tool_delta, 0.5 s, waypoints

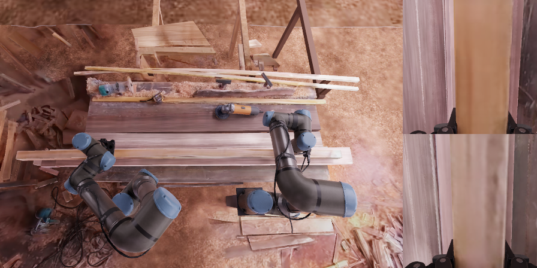R 481 1215 260, 0 100 0, 0 0 -100, 48. L -509 1213 256, 0 100 1, 1 1 -100, 47. Camera 1357, 2 95 30, 100 -2 0

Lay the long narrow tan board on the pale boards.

R507498507500501499460 L505507508499500499460
